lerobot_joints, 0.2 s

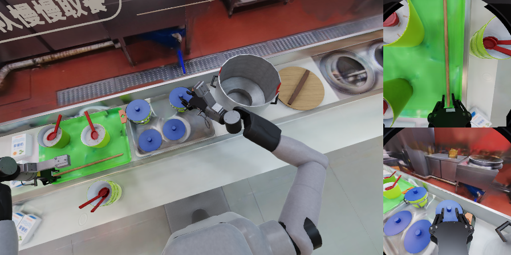R joints 48 52 -52 -107 73 30 -18, 578 -98 133, 80 46 -37, 50 -87 0, 35. L joints -111 64 131 -57 -18 -14 -74, 446 550 19, 5 0 -100, -100 0 -5, 22. Camera 187 4 845, 32 -11 -94, -31 -95 0
{"right_j1.pos": 47.6, "right_j2.pos": 52.2, "right_j3.pos": -52.3, "right_j4.pos": -107.5, "right_j5.pos": 72.5, "right_j6.pos": 29.7, "right_j7.pos": -17.8, "right_grip.pos": 50, "left_j1.pos": -111.0, "left_j2.pos": 64.2, "left_j3.pos": 131.5, "left_j4.pos": -56.8, "left_j5.pos": -17.7, "left_j6.pos": -13.5, "left_j7.pos": -74.3, "left_grip.pos": 32}

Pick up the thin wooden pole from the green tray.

{"right_j1.pos": 47.6, "right_j2.pos": 52.2, "right_j3.pos": -52.3, "right_j4.pos": -107.5, "right_j5.pos": 72.5, "right_j6.pos": 29.7, "right_j7.pos": -17.8, "right_grip.pos": 51, "left_j1.pos": -110.2, "left_j2.pos": 64.0, "left_j3.pos": 131.5, "left_j4.pos": -56.7, "left_j5.pos": -17.8, "left_j6.pos": -13.5, "left_j7.pos": -73.6, "left_grip.pos": 32}
